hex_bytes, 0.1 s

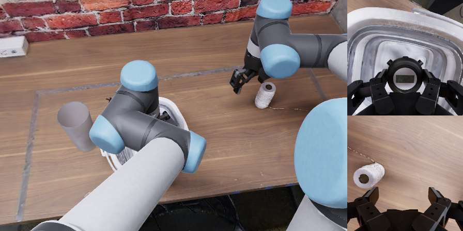R 235 728 588, 0 100 0, -88 0 -48, 85. L -71 761 410, 0 100 0, -84 0 -54, 59. Camera 875, 0 84 55, 100 0 0

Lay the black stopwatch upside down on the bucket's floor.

8008008008008008000058108068AA7FF8077F66BF
